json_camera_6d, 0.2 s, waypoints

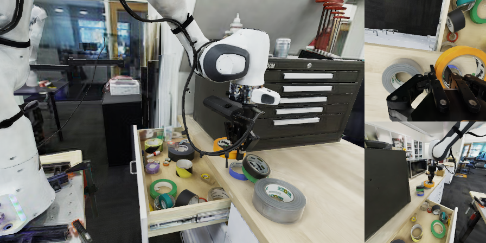R 169 99 607, -2 93 36, -37 -34 86, 20. Camera 443, 4 -93 -36
{"arm": {"position": [0.169, 0.099, 0.607], "rotation": [-0.928, 0.116, -0.355, -0.372, -0.342, 0.863], "gripper": 0.020}}

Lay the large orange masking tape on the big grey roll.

{"arm": {"position": [0.237, 0.119, 0.569], "rotation": [-0.926, 0.098, -0.364, -0.375, -0.350, 0.859], "gripper": 0.000}}
